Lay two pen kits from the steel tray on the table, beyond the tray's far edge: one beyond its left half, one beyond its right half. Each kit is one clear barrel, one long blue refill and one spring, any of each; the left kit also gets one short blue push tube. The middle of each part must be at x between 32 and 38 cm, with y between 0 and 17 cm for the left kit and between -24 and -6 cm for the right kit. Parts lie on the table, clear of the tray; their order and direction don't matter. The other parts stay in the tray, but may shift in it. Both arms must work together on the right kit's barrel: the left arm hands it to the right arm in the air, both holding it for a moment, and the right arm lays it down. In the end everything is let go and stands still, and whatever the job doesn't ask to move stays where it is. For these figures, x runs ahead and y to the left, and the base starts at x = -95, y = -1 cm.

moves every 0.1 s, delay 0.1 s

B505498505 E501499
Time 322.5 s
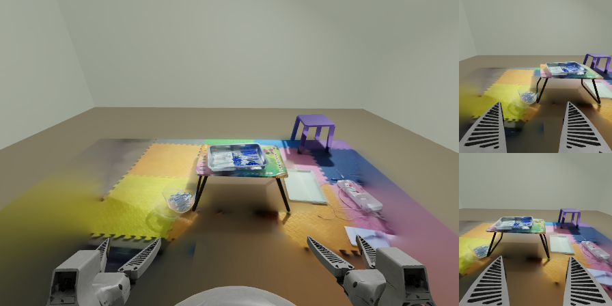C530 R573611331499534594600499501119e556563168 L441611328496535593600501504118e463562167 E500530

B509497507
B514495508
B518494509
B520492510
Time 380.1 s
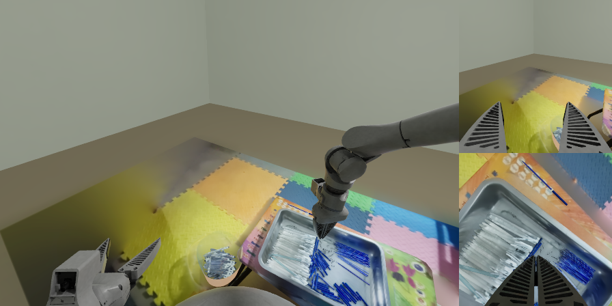C530 R582652363510599508598489514002e609521302 L434610328495535593600501504118e456561167 E500530

R494498524500481498500
R494499530500481498500
R493500533499482498500
R494500521499489499500
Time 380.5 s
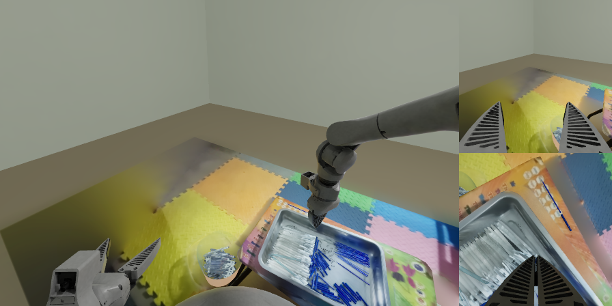C530 R581651374511599511590485540002e602521309 L434610328495535593600501504118e456561167 E500530

R494501521499489499500
R494501529500485498500
R493501523500489498500
R492502523500488499500
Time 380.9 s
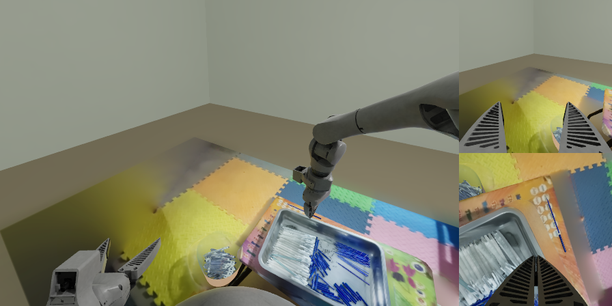C530 R579650385512599513581483556002e594523314 L434610328495535593600501504118e456561167 E500530

R494502531500485499500
R493502525500489499500
R492504525500487499500
R493506531500483498500
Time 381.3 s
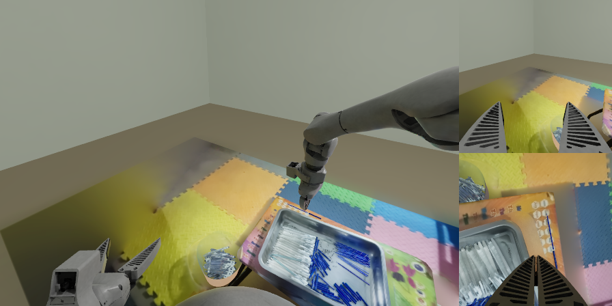C530 R578650395511598514570482569002e586526317 L434610328495535593600501504118e456561167 E500530

R492514531500486499500
R493521523500491499500
R496520512499495499500
R497520505
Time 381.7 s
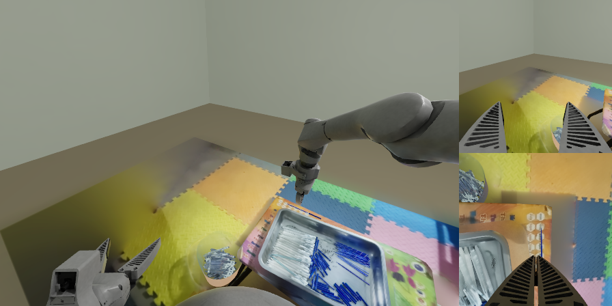C530 R577654406511598516558480579002e578535320 L434610328495535593600501504118e456561167 E500530

R499519502
R500518500
R499515500
R499513500
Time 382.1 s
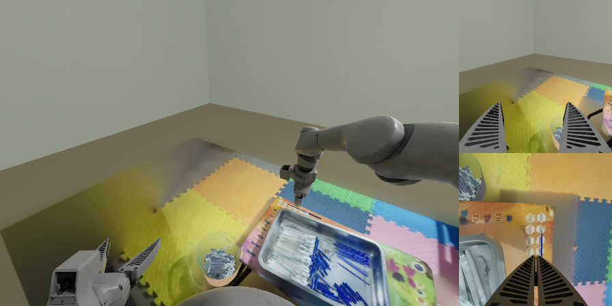C530 R577660407511598516557480580002e574544319 L434610328495535593600501504118e456561167 E500530

R499511500
R499507500
R498506499
R498507499e501504499
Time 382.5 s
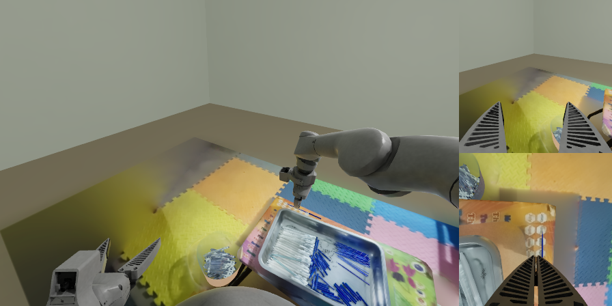C530 R577663408511598516557480580002e572549319 L434610328495535593600501504118e456561167 E500530

R499507499
R491505501
R493505499
R496505498
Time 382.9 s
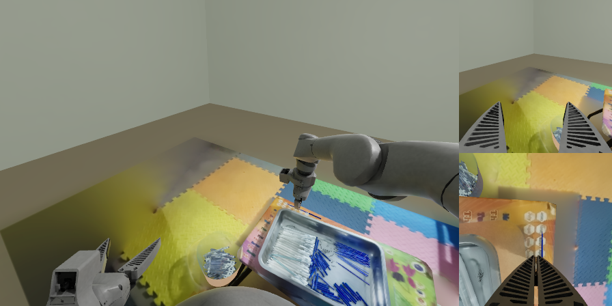C530 R578665408512598516557480580002e571551318 L434610328495535593600501504118e456561167 E500530

R497504499
R497504499
R497503499500500501508
R497503498500500501508e503499500
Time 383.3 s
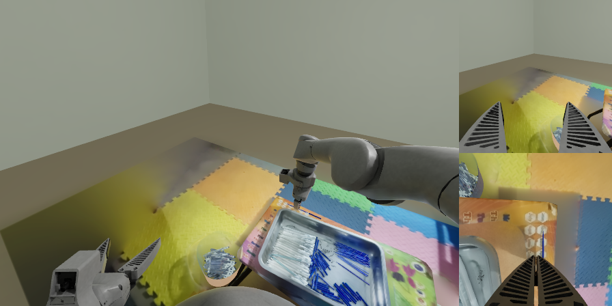C530 R577665408511598516557480580002e570553318 L434610328495535593600501504118e456561167 E500530

R498501500500500501507
R503499500
hold
R499502498
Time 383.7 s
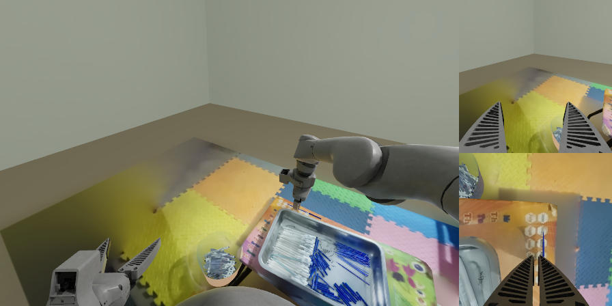C530 R577665408511598516557480580008e571553318 L434610328495535593600501504118e456561167 E500530

R498501499
R498501500
hold
Re502498500
